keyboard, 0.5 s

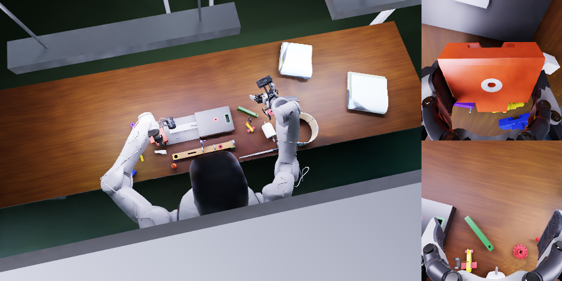R 253 1180 554, -37 59 72, 89 0 46, 121. L -310 1371 349, 1 100 0, 44 -1 -90, 100. Camera 1425, 0 97 23, 100 1 0

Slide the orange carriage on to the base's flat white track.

L> d5 f24 w34 e13 x24
